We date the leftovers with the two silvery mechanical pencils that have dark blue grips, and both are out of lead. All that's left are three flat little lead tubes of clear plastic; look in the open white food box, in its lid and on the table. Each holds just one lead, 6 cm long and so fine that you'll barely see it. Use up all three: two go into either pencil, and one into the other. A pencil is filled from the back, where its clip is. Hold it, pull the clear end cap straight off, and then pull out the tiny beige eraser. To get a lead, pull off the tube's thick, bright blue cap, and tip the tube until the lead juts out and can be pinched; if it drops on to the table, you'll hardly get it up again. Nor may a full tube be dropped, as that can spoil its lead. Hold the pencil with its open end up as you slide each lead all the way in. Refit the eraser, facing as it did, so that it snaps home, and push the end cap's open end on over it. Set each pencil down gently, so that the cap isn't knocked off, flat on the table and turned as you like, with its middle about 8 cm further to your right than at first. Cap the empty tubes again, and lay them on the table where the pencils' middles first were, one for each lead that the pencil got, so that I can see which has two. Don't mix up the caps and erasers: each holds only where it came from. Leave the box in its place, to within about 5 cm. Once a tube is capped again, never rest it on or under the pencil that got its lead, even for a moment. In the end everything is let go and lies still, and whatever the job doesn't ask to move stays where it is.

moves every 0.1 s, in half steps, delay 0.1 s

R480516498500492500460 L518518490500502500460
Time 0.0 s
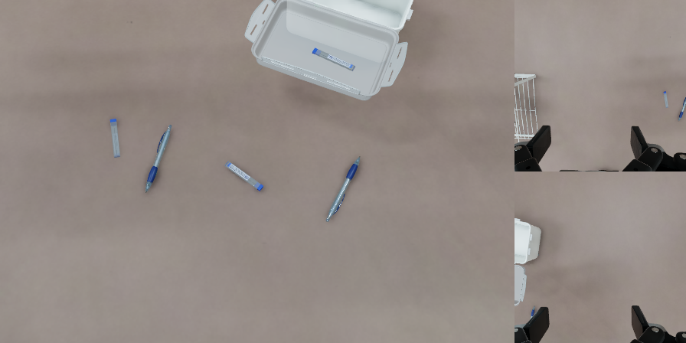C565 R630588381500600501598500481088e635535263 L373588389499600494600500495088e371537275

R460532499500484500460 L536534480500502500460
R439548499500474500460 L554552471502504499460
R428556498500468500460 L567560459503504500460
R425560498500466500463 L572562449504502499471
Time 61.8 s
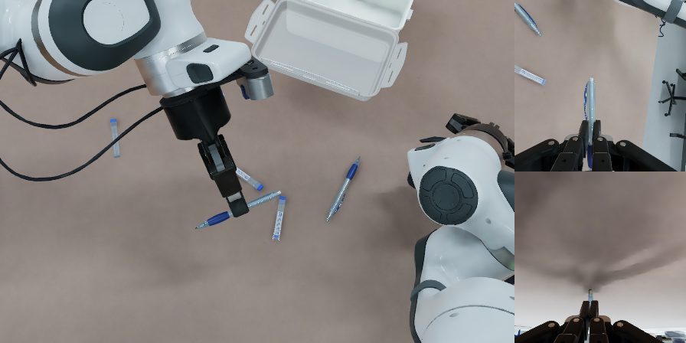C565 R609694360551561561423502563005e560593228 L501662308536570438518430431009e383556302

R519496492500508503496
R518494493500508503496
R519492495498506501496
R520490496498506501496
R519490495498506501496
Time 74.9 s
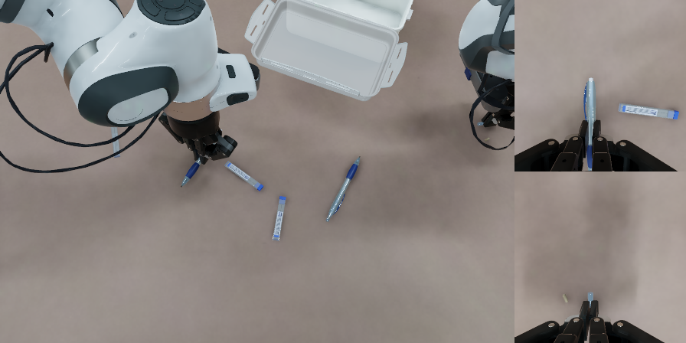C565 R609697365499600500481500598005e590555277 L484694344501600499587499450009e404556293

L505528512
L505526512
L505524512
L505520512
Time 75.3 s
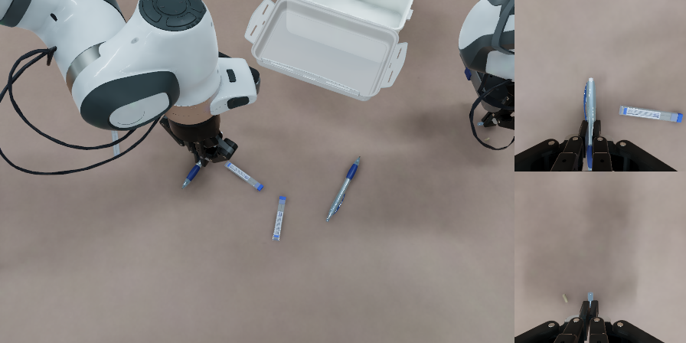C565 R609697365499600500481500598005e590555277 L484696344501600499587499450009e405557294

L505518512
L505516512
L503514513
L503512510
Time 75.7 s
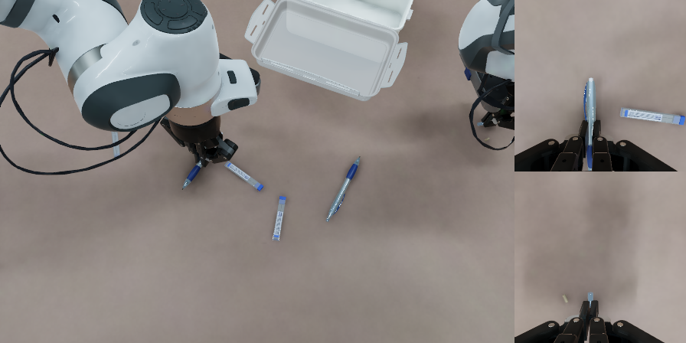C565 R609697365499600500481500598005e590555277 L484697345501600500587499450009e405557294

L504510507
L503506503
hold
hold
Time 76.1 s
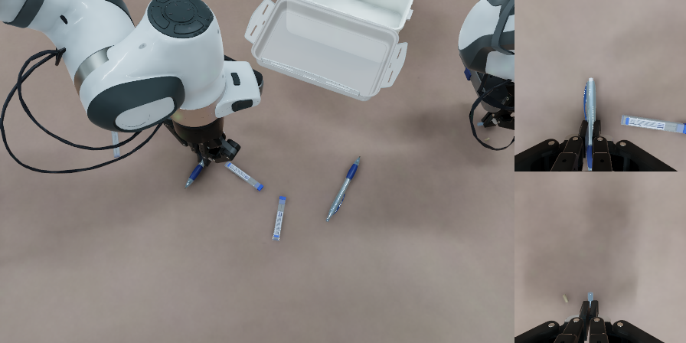C565 R609697365500600500481500598005e590555277 L485698346500600501587500450009e407559295

L497496500
L496496498
L496496498
L496496498
L496496498
L496498498
L496498498
L496496498
L496498498
L496498498
L496498498
L496498498
L496498498
L496498498
L496498498
L496496498
L497496497500500500518
L497496497500500500518
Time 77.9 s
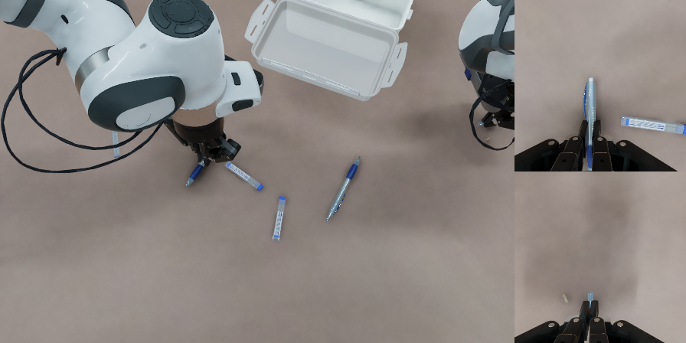C565 R610697365500600500481500598005e590555277 L485698346500600501587500450008e407559295

L497468497500500500518
L497442497500500500508
L500424497500512500500
L506414492499524498500
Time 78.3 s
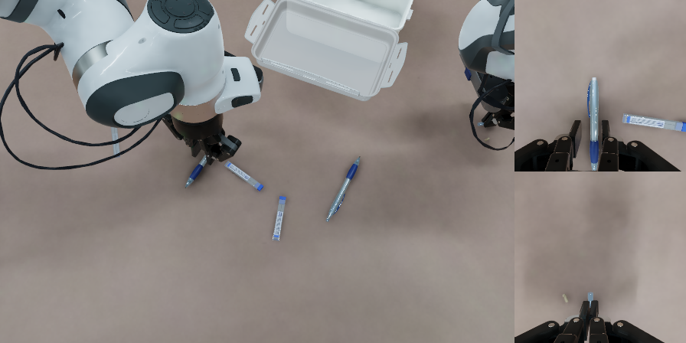C565 R610697365500600500481500598005e590555277 L484695347499600502587502450026e406557294

L508436488496538498500
L510464487493548498500
L512490487492554496500
L515504487492556496500
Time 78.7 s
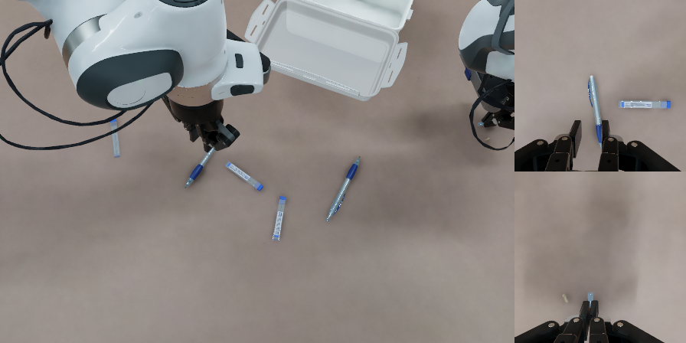C565 R610697365500600500481500598005e590555277 L485684347498600504576504435026e403552290

L518508490492556496500
L520508493493556498500
L523508496495558497500
L526510499495558497500
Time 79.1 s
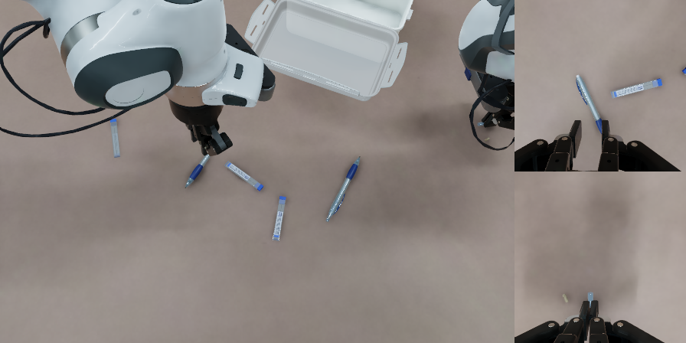C565 R610697365500600500481500598005e590555277 L485684345498600502556503417026e401552291

L528512500495560497500
L530512501495560497500
L531512503495558497500
L534512506495558497500
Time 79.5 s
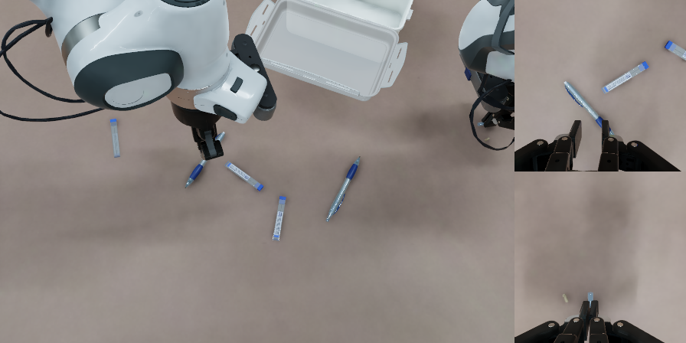C565 R610697365500600500481500598005e590555277 L486683344498600503530503405026e401552292

L535512507495558497500
L535510507493558495500
L535510507493558495500
L535510507493558495500
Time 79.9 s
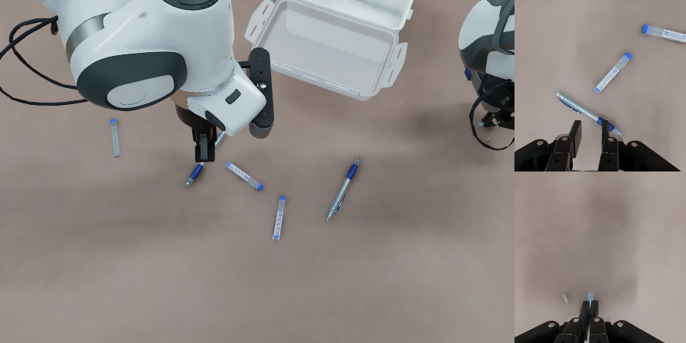C565 R610697365500600500481500598005e590555277 L487683344498600503502503400026e400553293

L536510509493558495500
L538510508493558495500
L538510508493558495500
L536510506493558495500
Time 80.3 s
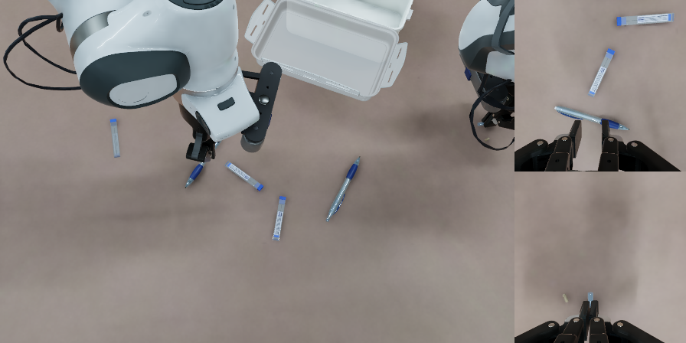C565 R610697365500600500481500598005e590555277 L488683344498600503473502404026e399554295

L536508506493558495500
L536508506493558495500
L535516507493544495500
L532522507493530495500
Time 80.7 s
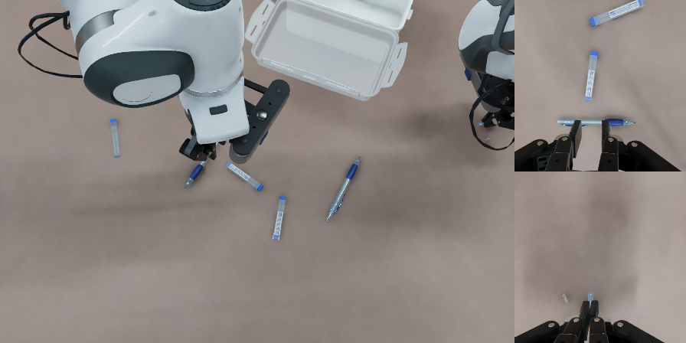C565 R610697365500600500481500598005e590555277 L490683344498600503448501415026e399556297

L529528507493520495500
L529532507493514495500
L529530507492512494500
L532530507492510494500
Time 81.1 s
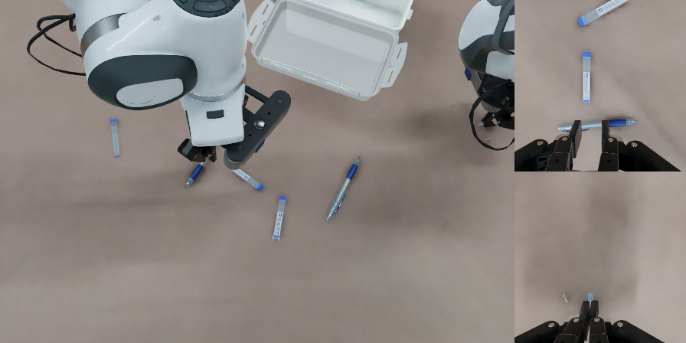C565 R610697365500600500481500598005e590555277 L490686344497600503440500420026e399557298

L532526507494508492500
L531520508495506494500
L531514508495506494500
L531510508496506493500
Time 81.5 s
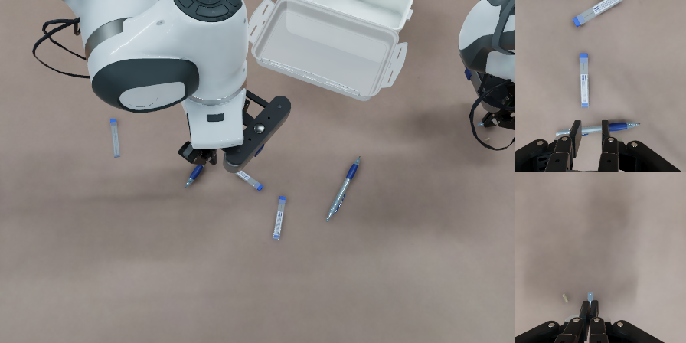C565 R610697365500600500481500598005e590555277 L490688344497600502438500422026e400559300

L529510507496504493500
L529510507496504493500
L526510507495504494500
L522510505496502495500
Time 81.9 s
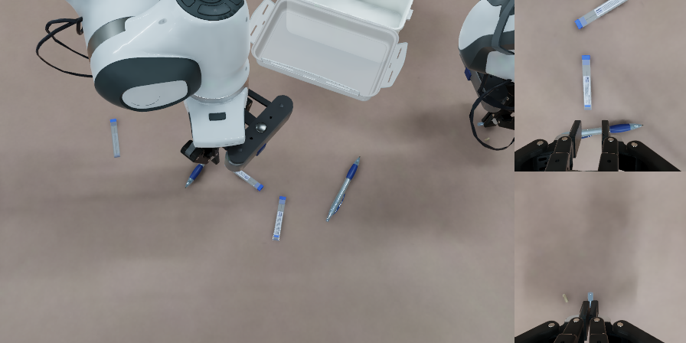C565 R610697365500600500481500598005e590555277 L492688344498600502437500422026e400560301

L513508503
L506504500
hold
L496494498
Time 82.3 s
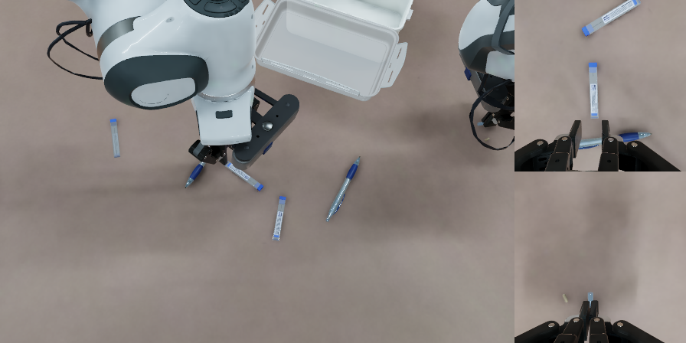C565 R609697365500600500481500598005e590555277 L494690345500600500436500423026e401563303

L494492500
L493494501
L492494499
L492496499
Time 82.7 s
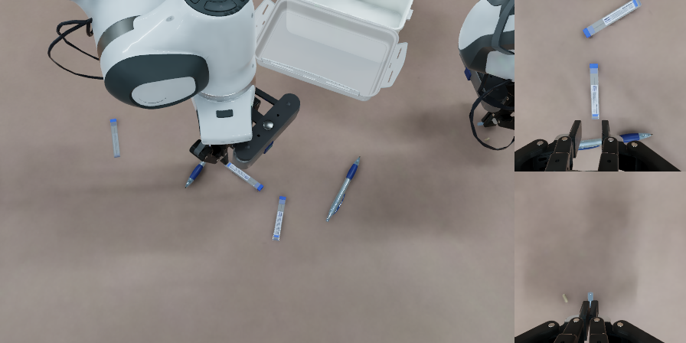C565 R609697365500600500481500598005e590555277 L495690345500600500436500423026e400563303

L493496498
L493496498
L493496498
L493496498
L493496498
L495498497
L495500497
L496500498
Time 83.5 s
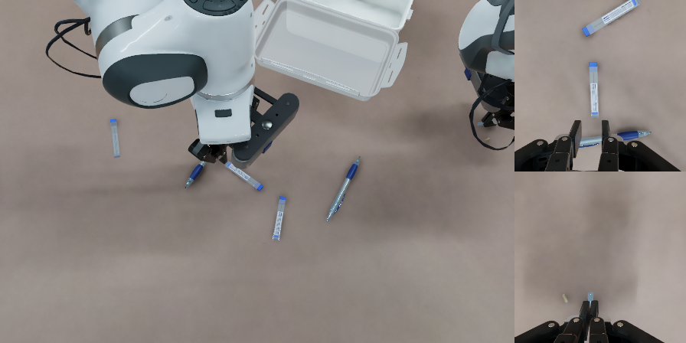C565 R609697365500600500481500598005e590555277 L494689345500600500436500423026e400562302

hold
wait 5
L509516495
L515528490499496498500
L517530489
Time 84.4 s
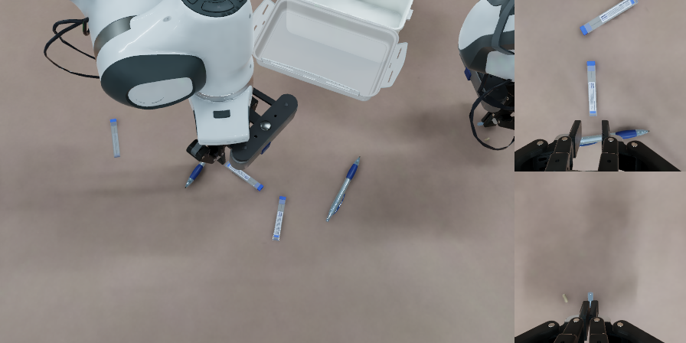C565 R609697365500600500481500598005e590555277 L493689344499600500436500423026e400562302

L522538486
L528540487
L531542490
L530540493500496497500
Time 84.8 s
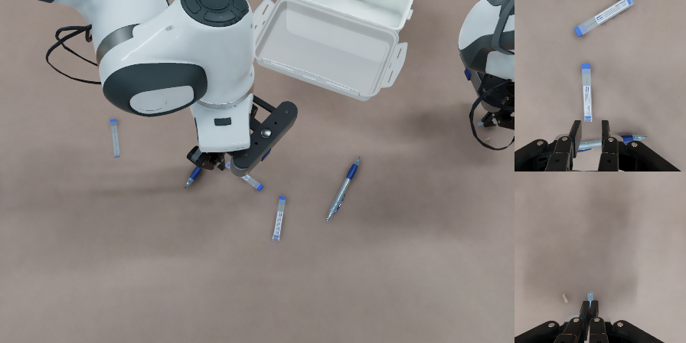C565 R609697365500600500481500598005e590555277 L493692342499600500437499423026e401562302

L529538497
L527534501
L527530504
L525526505
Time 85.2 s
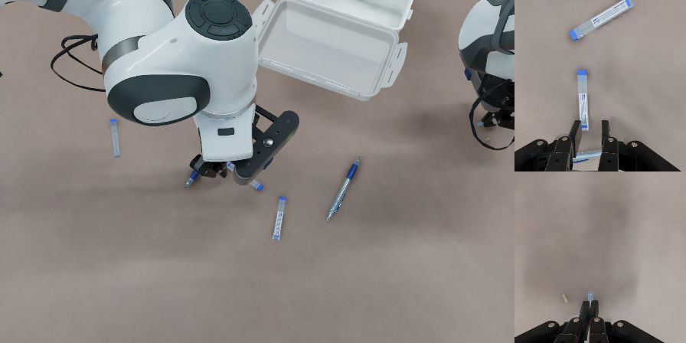C565 R609697365500600500481500598005e590555277 L494695341498600499437498422026e402564303

L526524507
L526522507
L526522507
L526522507
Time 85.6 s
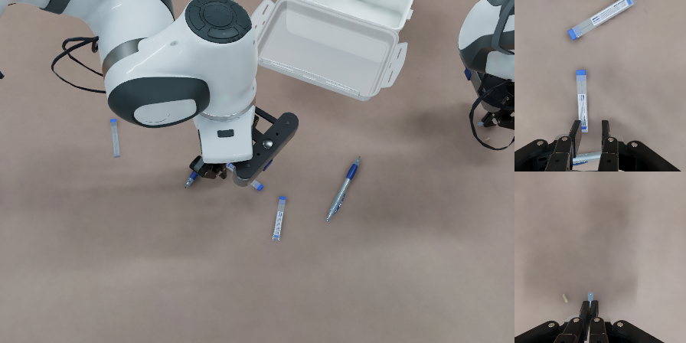C565 R609697365500600500481500598005e590555277 L494696341498600499437498422026e403565303

L526522507
L526522507
L528522505
L524522503
L518516503
L510508502
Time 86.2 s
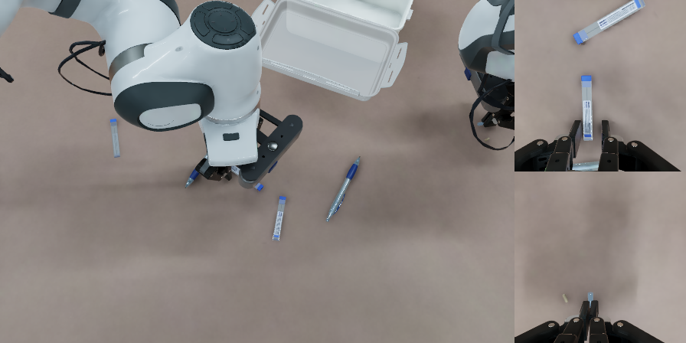C565 R609697365500600500481500598005e590555277 L496698341499600500438500422026e404566304

L503502503
hold
L498502501500498500487
L498500501500498500487
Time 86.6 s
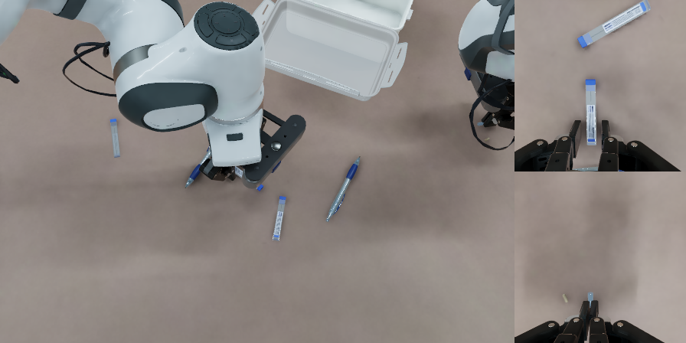C565 R609697365500600500481500598005e590555277 L497699342500600500438500422026e405567305

L498500501500500500483
L497500497500500500495
hold
hold
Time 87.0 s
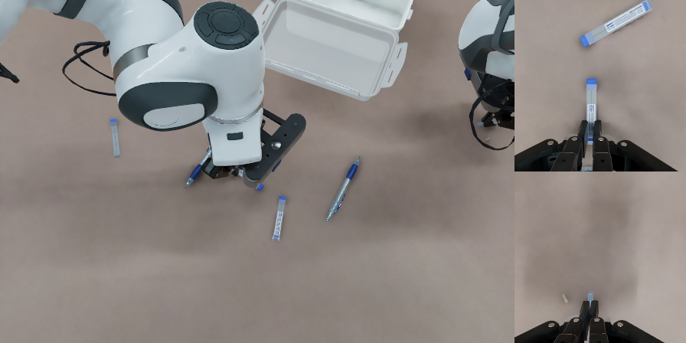C565 R609697365500600500481500598005e590555277 L497699342500600500438500421010e405567305

hold
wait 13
R500500500499500498514 L497474497
R499500498499500498510 L497448497
R499474498500500500520 L498412491496496501500
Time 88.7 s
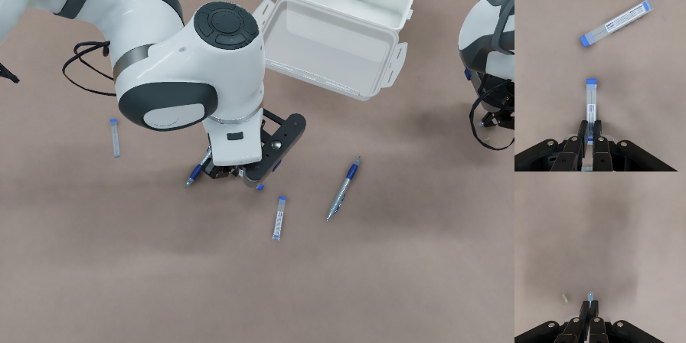C565 R610697365500600500481500598010e590555277 L498698342500600500438500421010e404567304

R497448497500500500510 L494380487491490502500
R474430485507498502500 L489382478484480506500
R447420468512498508495 L485400473480476507500
R428426451514496514492 L487426469478476505500
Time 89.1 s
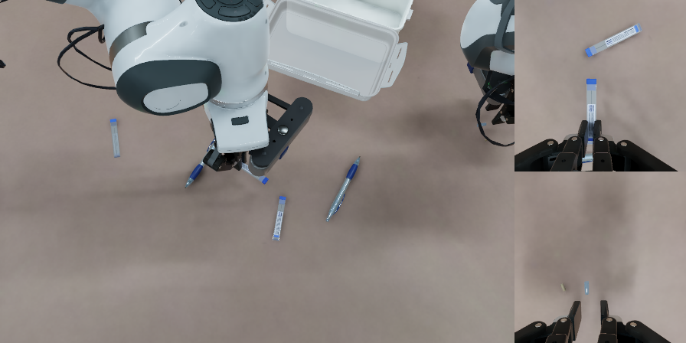C565 R610692367504600502481499598025e590554274 L498688340500600496443497418010e402563302

R416442432517494517492e594416416 L493446467477474504500
R416456419518494519500e609416424 L497456466474474503500
R414464413520494520500 L499456467474472503500
R433476423514494520500 L501460476479480502500
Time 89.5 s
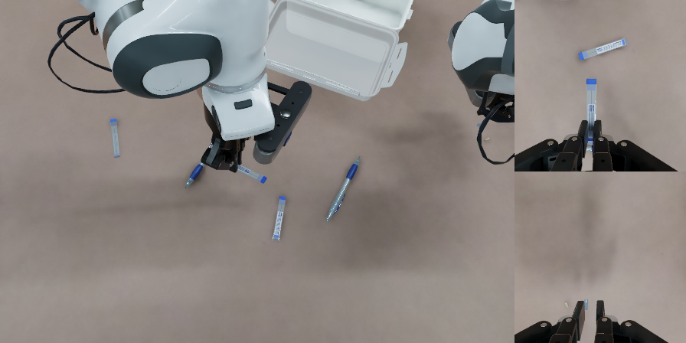C565 R599683364502599513479488597017e595547263 L497682335498599487454488412010e400560301

R431478425514494520500 L503458476479480502500
R431480427514494520500 L504456471477478501500
R424476428517494520500 L506452466476474502500
R436486433511494517500 L507456474480480501500
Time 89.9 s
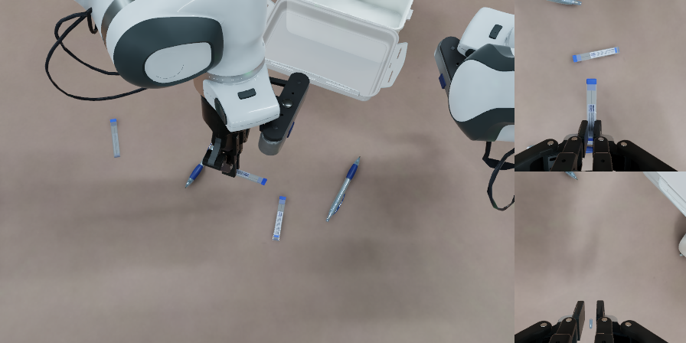C565 R589678357497597524477476594017e603541254 L496680332499598479464480409010e400560301

R435492429511494517500 L505456475479480502500
R436492433513494515500 L505454472476478502500
R429488434516494516500 L506450466473476502500
R445494441512496514500 L507454474479480500500
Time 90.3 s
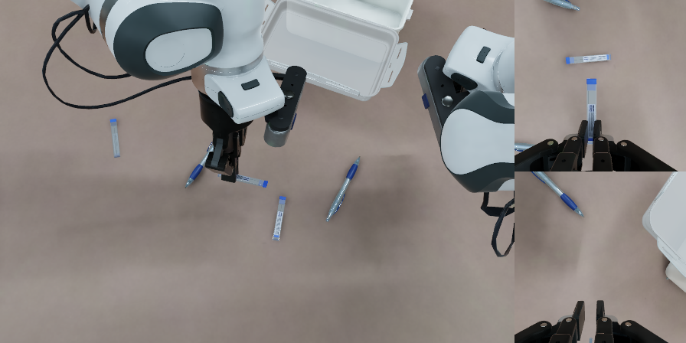C565 R578673351491594532474466591017e607539247 L496677328499596471475471407010e399560301

R445494441513496512500 L507454474477480498500
R448492444515498511500 L507452471476478499500
R442486444519498513500 L506450464473476499500
R459492454513498510500 L505454472479482500500
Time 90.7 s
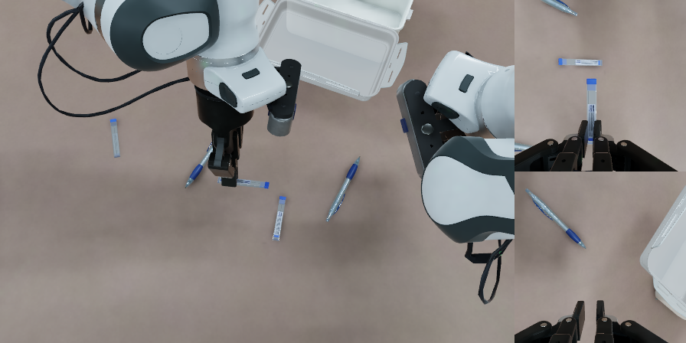C565 R567670344485590540473457586017e609538241 L496675325502593463486463408010e398560302

R457490452513498510500 L505454469479482500500
R456490451515498508500 L506452466476478499500
R448484447519498510500 L505448462474476501500
R461492454515500508500 L503454469479482500500
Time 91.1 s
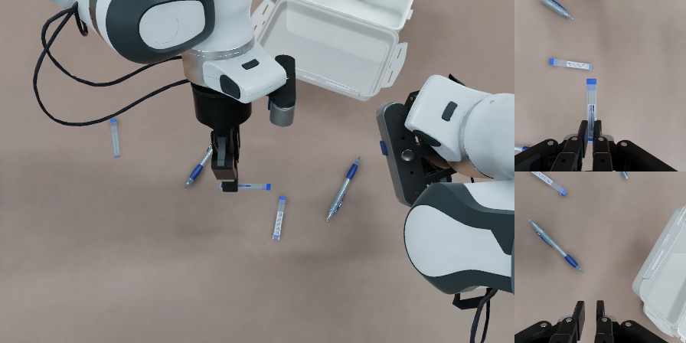C565 R557666338480586548473448581017e609538237 L497672321505589455497455411010e396560302

R460492450516500507500 L500454469479482500500
R460488453516500507500 L500452463476478499500
R453482451522500508500 L501450460474476501500
R469486463518500506500e484510477 L499454467480482498500
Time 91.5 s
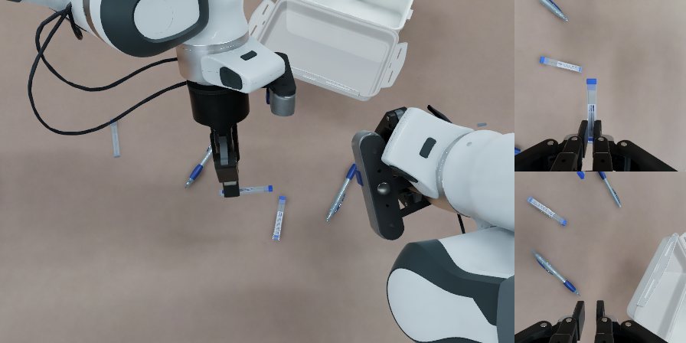C565 R547664331474580554473441576017e608539234 L497669318510585448507447415010e395559302

R466484469518502503500e471520456 L497452466479482500500
R460482474517502501500 L498448463479478500500
R445476475518500503500 L498444460477476501500
R433476476517500501500 L496442459474472501500
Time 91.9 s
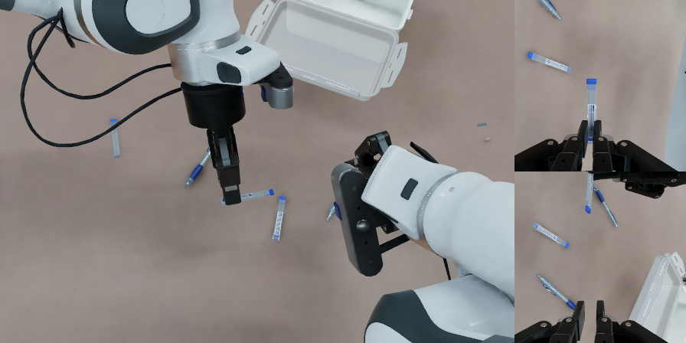C565 R538662324471575559475435571017e605542228 L498667314515580442516440422010e393559303

R433482476514502498500e451604324 L494442458474472501500
R437486477513502497500e457620312 L493444461477472501500
R442480484514504498500 L494452471484482500500
R453476490516506500500 L497460481493490498500
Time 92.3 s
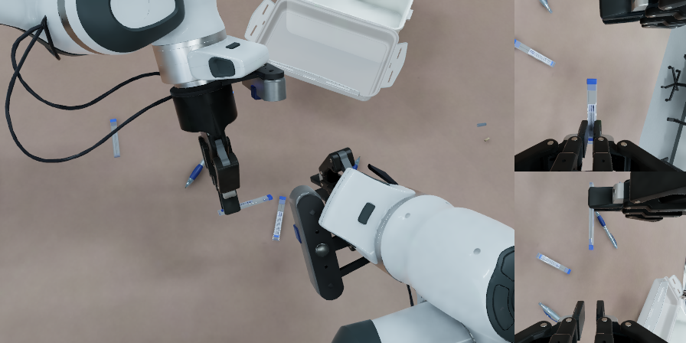C565 R526662318469575559473434570017e600550213 L497663309521573435528431433010e390557302

R465478496514506501500 L501466489497494497500
R476478499510504502500e494560434 L505466491499496496500
R483480501507504502500e499536462 L505468493498496494500
R487482500 L506468495498498494500
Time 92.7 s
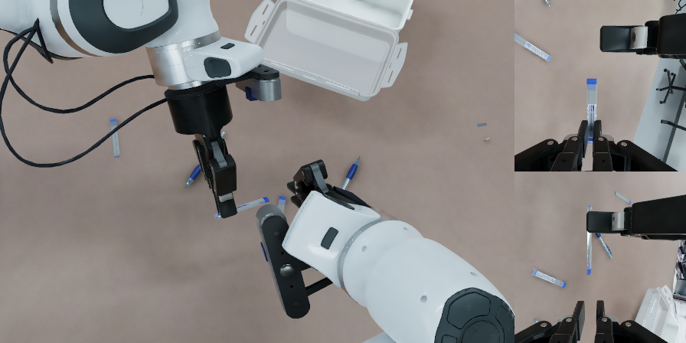C565 R519661315471571564474430566017e596563197 L497662308522572434530430435010e389556301

R494486500 L503474497
R496486501 L499482498
R496486501 L499490498
R493486498 L496498498
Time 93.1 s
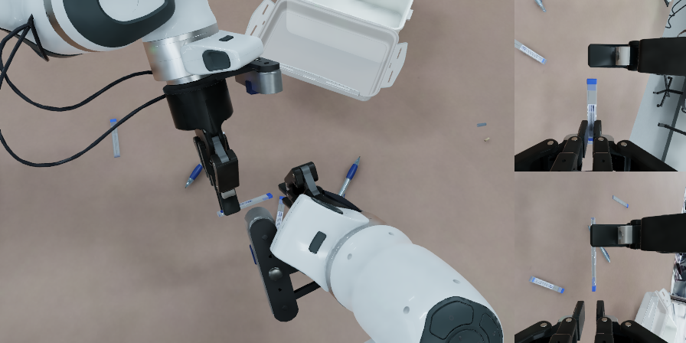C565 R517660315470571564474430566017e595566195 L498659308524571434531430436010e388555300

R492486499e505506491 L499500498
R497486500e506504492
R503488503
R508488504
